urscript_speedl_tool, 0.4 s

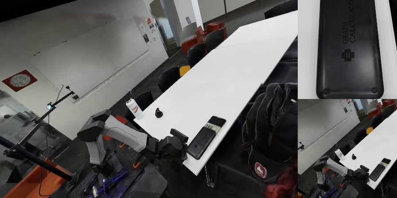R -94 596 340, 53 77 35, 56 0 -83, 0. Camera 618, -24 45 86, 88 47 0

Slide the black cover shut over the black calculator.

speedl(in_tool([0.005, 0.000, 0.009, 0.00, 0.00, 0.00]), a=5)
rq_move(255)
